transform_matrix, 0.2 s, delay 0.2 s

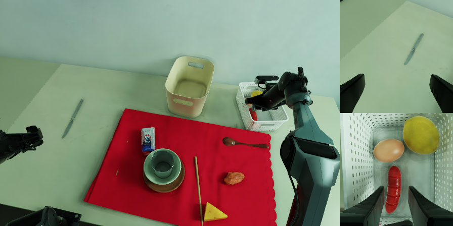R 557 -317 70, 28 9 -95, 19 -98 -3, 35. L 188 424 218, 62 41 -67, 56 -83 1, 99. Camera 5 -45 694, 59 11 -80, 18 -98 0
right matrix: 0.939 0.193 0.284 0.557 0.175 -0.981 0.090 -0.317 0.296 -0.035 -0.955 0.070; gripper: 0.035
left matrix: 0.553 0.557 0.620 0.188 0.379 -0.830 0.408 0.424 0.742 0.009 -0.670 0.218; gripper: 0.099

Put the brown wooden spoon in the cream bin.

right matrix: 0.837 0.442 0.323 0.535 0.466 -0.885 0.005 -0.306 0.288 0.146 -0.947 0.124
left matrix: 0.553 0.556 0.621 0.188 0.379 -0.831 0.407 0.424 0.742 0.011 -0.670 0.218; gripper: 0.100
